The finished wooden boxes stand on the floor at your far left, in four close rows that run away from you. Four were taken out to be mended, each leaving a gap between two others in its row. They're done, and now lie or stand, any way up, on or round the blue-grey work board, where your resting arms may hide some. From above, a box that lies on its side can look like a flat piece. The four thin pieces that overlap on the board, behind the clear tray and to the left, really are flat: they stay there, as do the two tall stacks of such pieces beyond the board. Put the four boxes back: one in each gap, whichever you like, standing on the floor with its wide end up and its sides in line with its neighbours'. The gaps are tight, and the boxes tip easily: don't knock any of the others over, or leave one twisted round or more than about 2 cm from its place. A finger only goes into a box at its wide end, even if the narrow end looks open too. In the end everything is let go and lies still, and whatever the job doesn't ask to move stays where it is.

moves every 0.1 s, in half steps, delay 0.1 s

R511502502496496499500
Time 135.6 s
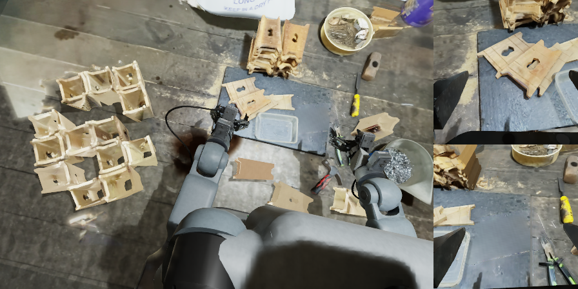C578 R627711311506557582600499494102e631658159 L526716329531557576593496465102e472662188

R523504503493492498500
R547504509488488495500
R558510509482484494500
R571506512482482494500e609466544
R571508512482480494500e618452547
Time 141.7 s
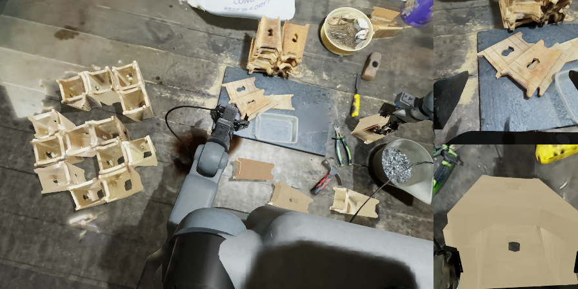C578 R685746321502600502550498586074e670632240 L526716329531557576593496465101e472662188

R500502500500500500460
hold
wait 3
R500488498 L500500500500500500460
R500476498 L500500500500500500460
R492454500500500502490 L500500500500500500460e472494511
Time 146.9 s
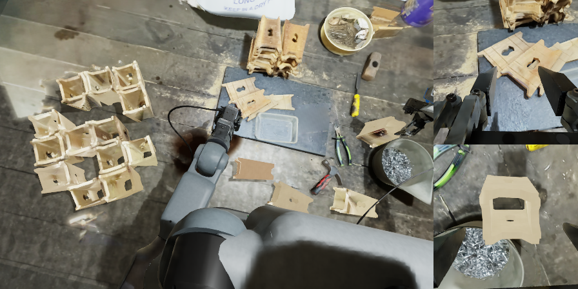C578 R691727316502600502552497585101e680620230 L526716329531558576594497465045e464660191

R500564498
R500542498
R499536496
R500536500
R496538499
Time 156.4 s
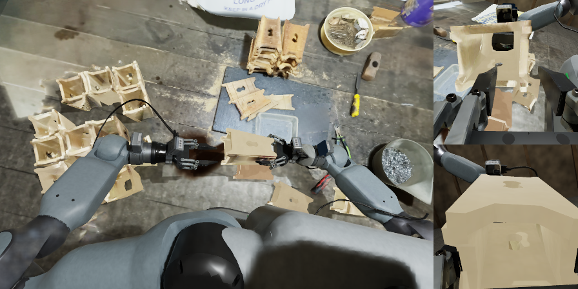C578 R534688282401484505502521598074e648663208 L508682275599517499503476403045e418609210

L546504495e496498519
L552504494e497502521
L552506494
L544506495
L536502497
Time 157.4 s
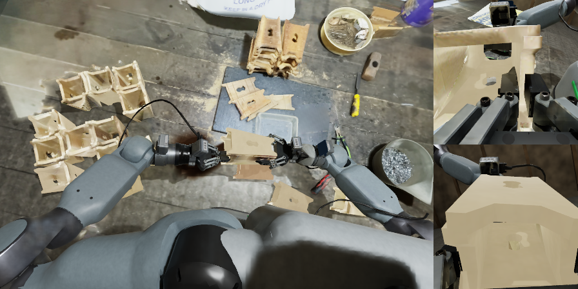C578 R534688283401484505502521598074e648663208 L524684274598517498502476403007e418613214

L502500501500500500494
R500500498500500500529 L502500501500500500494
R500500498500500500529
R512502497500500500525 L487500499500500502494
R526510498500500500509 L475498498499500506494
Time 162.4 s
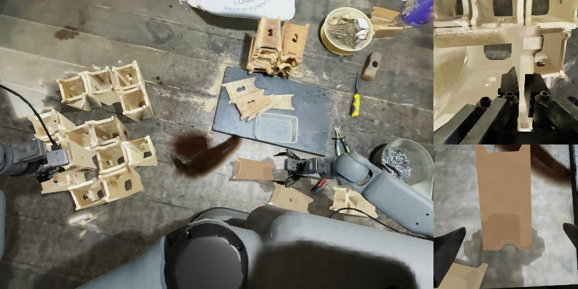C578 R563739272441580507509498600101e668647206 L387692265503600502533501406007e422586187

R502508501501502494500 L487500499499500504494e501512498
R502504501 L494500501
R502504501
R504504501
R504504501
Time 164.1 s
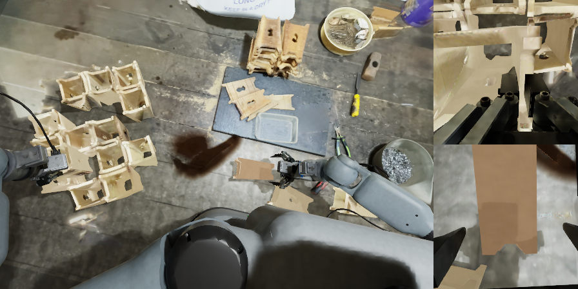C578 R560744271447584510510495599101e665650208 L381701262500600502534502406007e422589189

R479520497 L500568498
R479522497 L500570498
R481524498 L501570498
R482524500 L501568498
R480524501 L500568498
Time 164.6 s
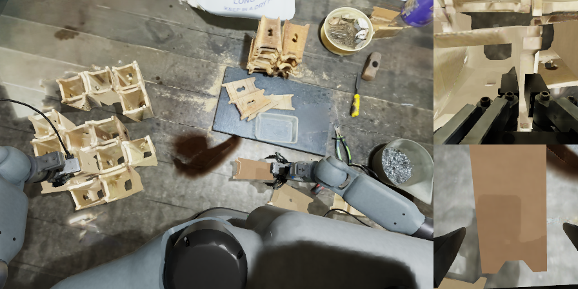C578 R556750271449585510510494599101e660654209 L381720262500600502534502406007e419594195

R482524502 L500566498
R488514501 L502540500
R490512500 L501534498e499520513
R486514501 L499538502e499522515
R485514499 L500538502
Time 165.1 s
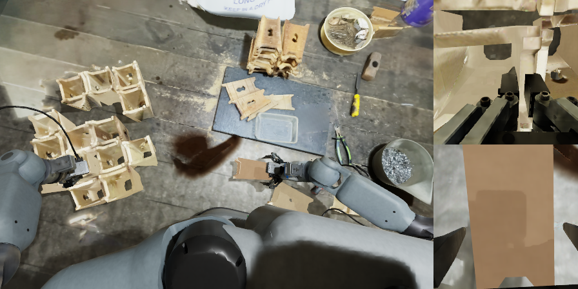C578 R553755272449585510510494599101e657657210 L381732262501600502534501406007e418599201

R491508498 L499520502
R490508500 L500516502
R486510501 L500518502
R486510501 L500518502
R490510500 L500516502
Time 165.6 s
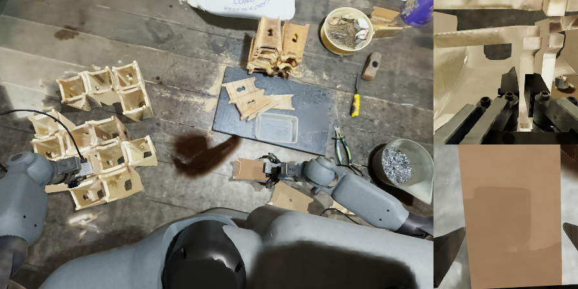C578 R551758272449585510510494599101e655658211 L381738262500600502534501406007e418602203

R492506500e488508495 L501508504
R490506500e486510493 L501508504
R488508501 L499512504
R488510501 L500514502
R492508500 L500510502
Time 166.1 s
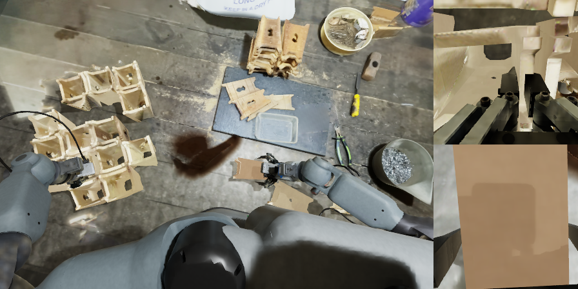C578 R550760272449585510510494599101e653660210 L381740262500600502534501406007e418603205

R494502499500498500460 L500504502500502502514
R494500499500498500460 L500502500500500502511
R494498501500500500460 L503502497498500500508
R496498501500500500460 L501502496
R496498501500500502460 L501500498
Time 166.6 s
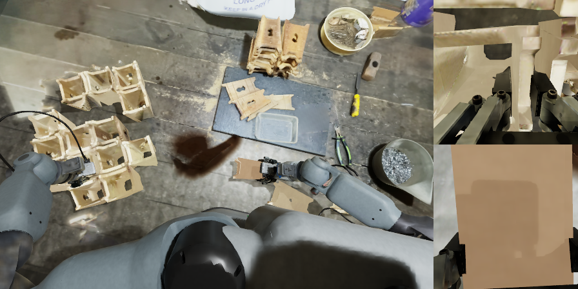C578 R549761272449585510509494599071e652660211 L381741262499600502534502406016e418604205

R496498501500500502460
R496498501500500500460
hold
hold
hold
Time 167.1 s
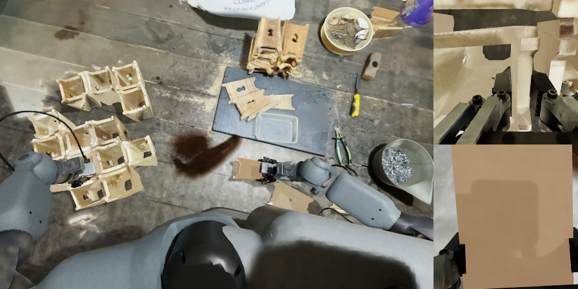C578 R549761272449585510510494599071e652661211 L381741262500600501534501406016e418603205

hold
L500488500
L502476500
L502456500
L503442497
R500488500 L508434500501500498500
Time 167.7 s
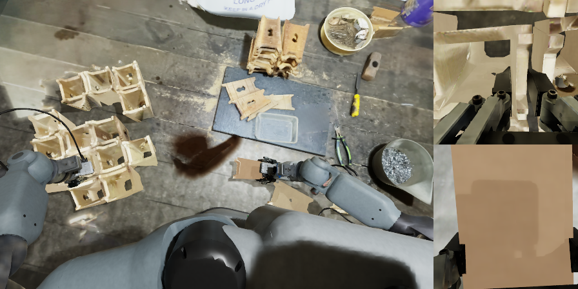C578 R549760272449585510510494599071e652660211 L381733262500600501534501406016e418600202

R500476500 L515432503
R500466502 L534444506502500491528
R499462504500500502490 L552456510503502485528
R493460506499498504490 L562470512502502483519
R493462506 L564480511502502483505
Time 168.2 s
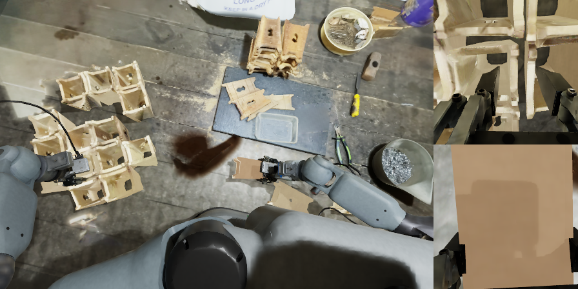C578 R548754272448585509509495599071e653659211 L389721263508600502533499406041e419596196

R490462511497500505490 L569484512502502481500
R484464510496498507490 L568484510502502481500
R480468513498498507490 L567484513502502481500
R475470514496498509490e489508505 L567484515502502481500
R472472513495498512490e485510506 L567484515502500483500
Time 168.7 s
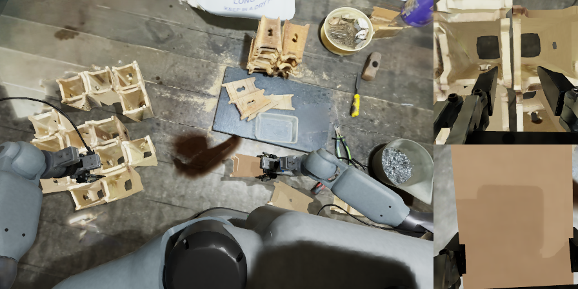C578 R544745274443582505507498600071e654659214 L407716266525597502531494405043e420596194

R475476514495498512490 L569484514502500483500
R476478512494498510490 L569484512502502481500
R473476517496498509490 L567484513502502481500
R473476517496498509490 L566486511502502481500
R475476514494498510490 L568484510502502481500
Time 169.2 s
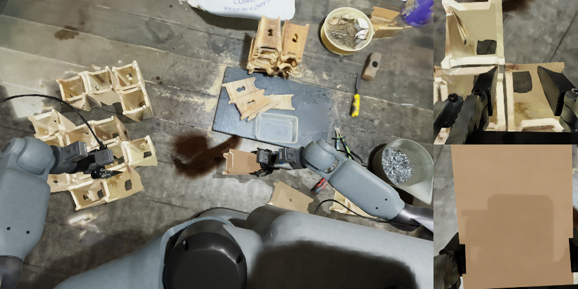C578 R536738277435576500504504600071e650661217 L426712270542591503529490405043e420597194

R475476514494498510490 L568484510502502481500
R475476516496498509490 L569486512502502481500e495492512
R475476514494496510490 L568486510500502482500e494488516
R475476514494496510490 L568486508500502484500
R473476517496498509490 L568486508500502484500
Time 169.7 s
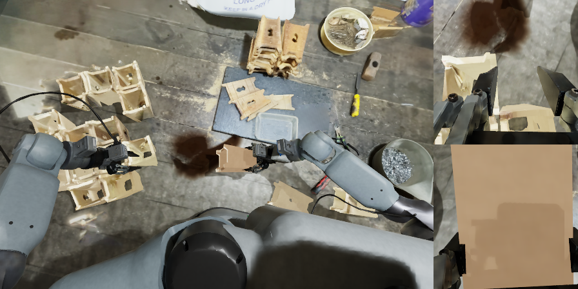C578 R529732279429571494501509600071e646662222 L442708273555583504526487404043e419597196

R475476514494498510490 L570484510502502481500
R473476515494498510490 L568484510502502481500
R476476518494498510490 L568486510500502482500e493494520
R475476514495498512490 L570486510500504482500e492492525
R475476514495498512490 L568486508502504481500
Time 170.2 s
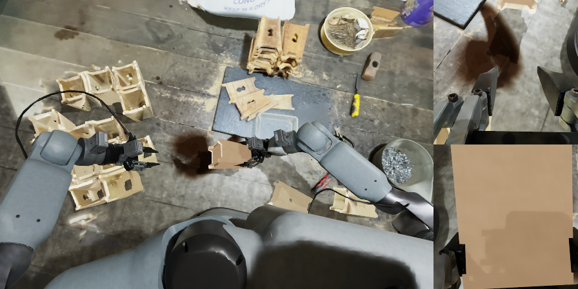C578 R522725282424564489497514599071e642663227 L459703276569573503522483404043e418598199

R475476514494498510490 L568486508502502481500
R473476517494498510490 L569484512502502483500
R473476517494498510490 L569484512502502483500
R479480513496498507490 L562486510500502484500
R486486510497498505490 L541492507499500488500
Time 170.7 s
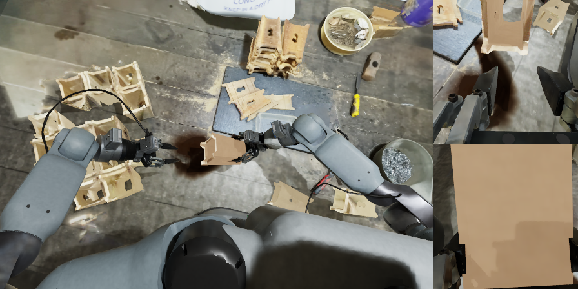C578 R515719285419556484493518598071e637663231 L476699278579561503518481403043e417599203

R488488509497500505490 L532494507502500491500
R487488507498500507490 L532494505502500491500
R487488507498498507490 L532492505500502492500e496496517
R491490506e500492518 L524494505501502494500e496494517
R494492508e504490517 L519496502
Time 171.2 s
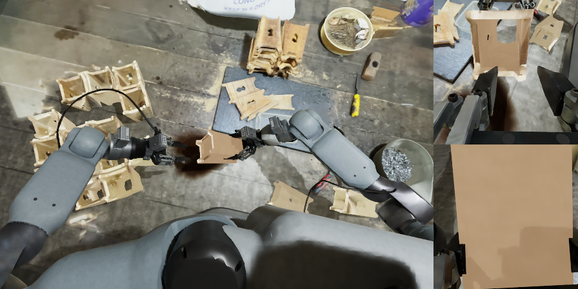C578 R512715287417552481491520598071e634664234 L484697280584554502515480403043e417600207

R499498504498500500490 L510500500500500498500
R499498502 L511498502499500496500
R495496503497500503490 L513498503
R489490505497498505490 L513498503501500496500
R489490507497500505490 L515498503
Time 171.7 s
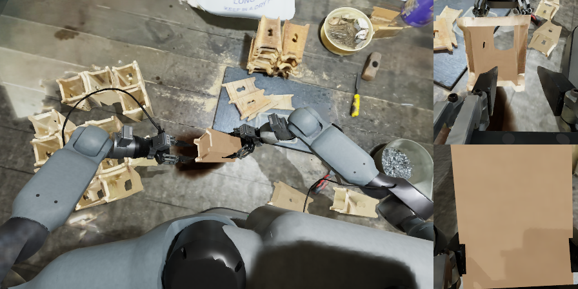C578 R510714287416550479489522597071e634662237 L488696280586551502514480403043e416600209

R494492508 L509500502
R499496504e507492511 L504500501
Re509492510
R504504501
R502504501
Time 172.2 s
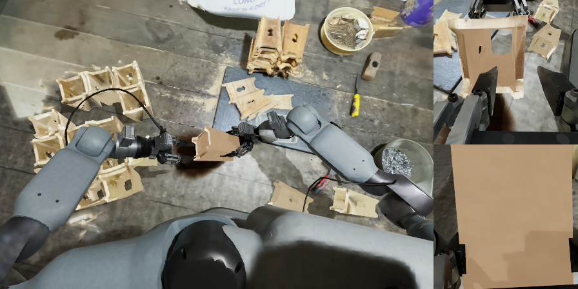C578 R509713288415549479489522597071e633662238 L489696280586550502514480403043e416600209

R502502501
hold
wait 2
L512508499500500498500
L522514499
L538524497
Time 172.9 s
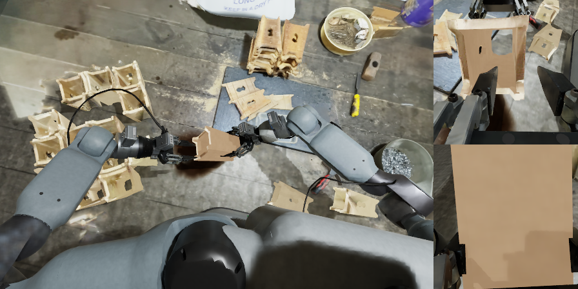C578 R509713288415549480489522597071e634662239 L491697280587550502514479403043e416600212

L551530498
L550528496
Re509492510 L545524497
Re509490510 L534518498500502498460
L528512497500502498460
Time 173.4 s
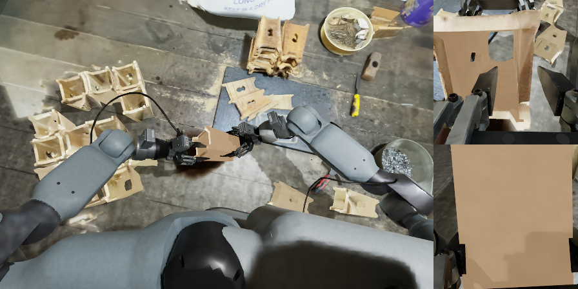C578 R509713288415549480489522597071e634661239 L502704280587550502514479403031e415601218

L515506501501500498469e502512500
L504502501501500498488e502510491
L500500500500498500494
L500498500500500500494
R500498500500500502532 L500498502500500500494
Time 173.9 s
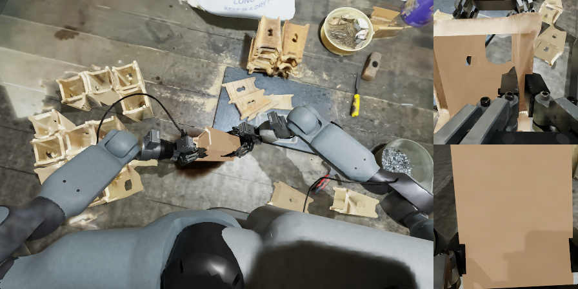C578 R509713288415549480489522597071e635661240 L504705280587549502514479403007e415603220

R500498500500500502532
R511494502500498500528 L490492500
R524492505500500498510 L478486501
R542482512 L460478504500498502494
R555476514 L444474507501498504494
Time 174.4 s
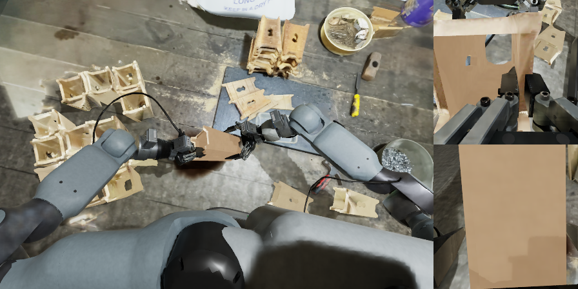C578 R511711289415548479489522597101e637659240 L501703280587550502514479403007e415602218

R561472516e546474501 L436474516500498510494
R563470516e548474501 L434476524501498512494
R566478509 L435478528501498514494
R567482504501500496500 L435482530500498518494
R568496492502504491500 L436482532500498518494
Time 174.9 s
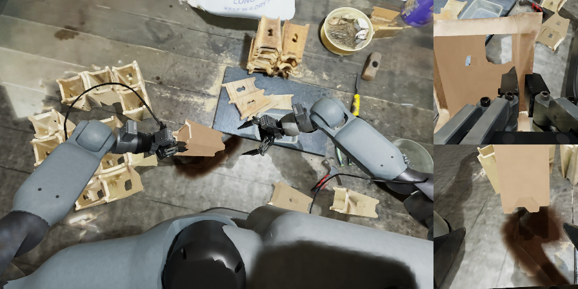C578 R528703291415549479489523597101e649654237 L483698285580560503517481403007e416599211

R565506480502506489500 L436480534500498518494
R559520465501506485500 L434484532500498518494
R552528461501506485500 L436484532500498518494
R549530457501506485500 L436486532500498518494
R551534457500506484500 L436486534500498518494
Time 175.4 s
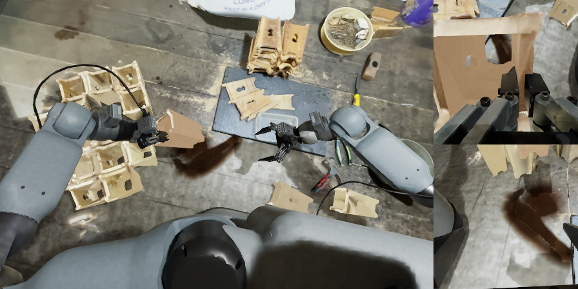C578 R543707285420559485498522597101e660649228 L467694293569572504522484404007e416597211

R551532455501506485500 L434486532500498518494
R551530455501506485500 L434486532500498518494
R551532455498506484500 L434488534500498518494
R549530457498506484500 L436490534500498518494
R551532457501506485500 L434492532500498518494
